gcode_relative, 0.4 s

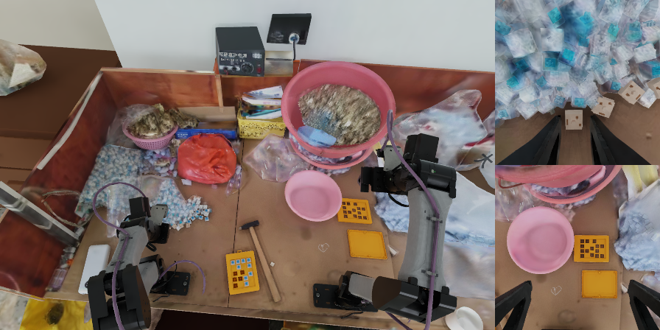R 272 -338 302, 47 3 -88, 2 -100 -2, 90. L 163 339 15, 30 -1 -95, 0 -100 1, 25. Camera -156 23 981, 55 2 -83, 8 -100 2

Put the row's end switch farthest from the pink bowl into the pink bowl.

T2 G91 G1 X-0.7 Y-0.4 Z-0.8 A0.0 B0.3 C0.0 S20.6
